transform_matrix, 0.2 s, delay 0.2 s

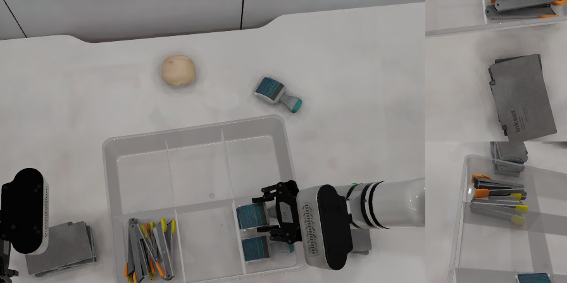R 328 -42 80, 16 61 -78, 96 6 25, 37. L 311 335 96, 0 1 -100, -100 2 0, 62. Camera 162 54 939, 32 -3 -95, -10 -99 0
right matrix: -0.205 0.965 0.164 0.328 0.791 0.064 0.609 -0.042 0.577 0.255 -0.776 0.080; gripper: 0.037
left matrix: -0.018 -1.000 0.004 0.311 -1.000 0.018 0.007 0.335 -0.007 -0.004 -1.000 0.096; gripper: 0.062

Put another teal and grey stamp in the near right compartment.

right matrix: -0.188 0.969 0.163 0.328 0.792 0.052 0.609 -0.042 0.581 0.244 -0.777 0.060; gripper: 0.049
left matrix: -0.017 -1.000 0.003 0.311 -1.000 0.017 0.008 0.335 -0.008 -0.003 -1.000 0.096; gripper: 0.063
